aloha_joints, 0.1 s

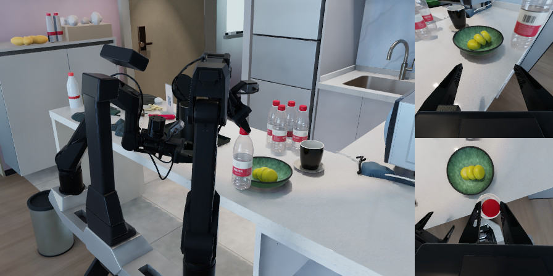R joints 36 102 -106 68 -32 51, 322 -198 254, 57 -19 -80, -34 -94 -1, 30. L joints -46 123 -28 -87 -5 2, 316 -16 108, 61 -77 -18, -78 -62 0, 90. Camera -481 -826 644, 66 65 -38, 70 -72 0
[-0.795, 2.139, -0.486, -1.516, -0.093, 0.037, 0.89, 0.637, 1.788, -1.848, 1.193, -0.552, 0.885, 0.30]

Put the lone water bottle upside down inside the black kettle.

[-0.863, 2.204, -0.573, -1.511, -0.088, 0.034, 0.90, 0.687, 1.842, -1.923, 1.263, -0.599, 0.950, 0.00]
